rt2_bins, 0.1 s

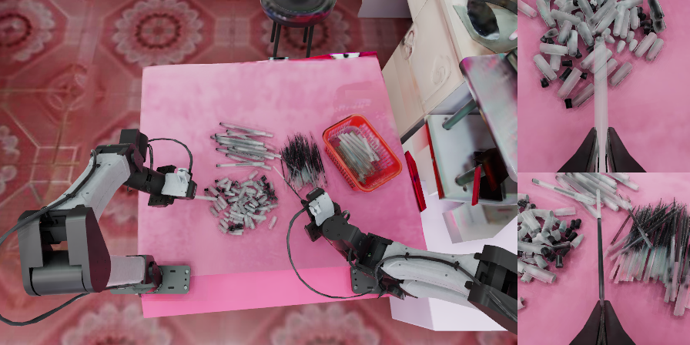R 192 -93 48, 70 49 -53, 59 -80 4, 1. L 211 222 66, -8 -60 -80, -99 12 0, 9. Camera 0 40 862, 33 -1 -94, 0 -100 1

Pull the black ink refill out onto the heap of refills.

0 129 124 126 129 128 115 255 128 128 128 128 128 128 255
